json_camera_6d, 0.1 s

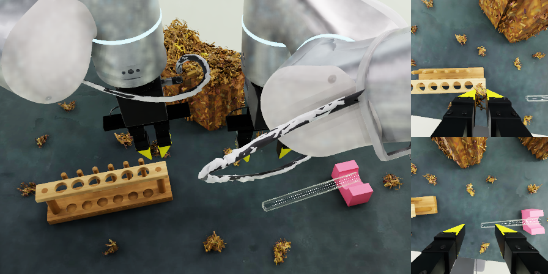R 102 27 711, 0 61 80, 99 -11 8, 51. L -88 24 707, 5 63 78, 98 -18 7, 12. Camera 692, -3 -66 -75
{"right": {"position": [0.102, 0.027, 0.711], "rotation": [-0.131, -0.788, 0.601, 0.991, -0.106, 0.077], "gripper": 0.051}, "left": {"position": [-0.088, 0.024, 0.707], "rotation": [-0.183, -0.758, 0.627, 0.982, -0.176, 0.074], "gripper": 0.012}}

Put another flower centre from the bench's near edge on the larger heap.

{"right": {"position": [0.120, 0.097, 0.695], "rotation": [0.072, -0.774, 0.630, 0.997, 0.043, -0.061], "gripper": 0.052}, "left": {"position": [-0.096, -0.045, 0.734], "rotation": [-0.192, -0.770, 0.608, 0.979, -0.195, 0.061], "gripper": 0.000}}
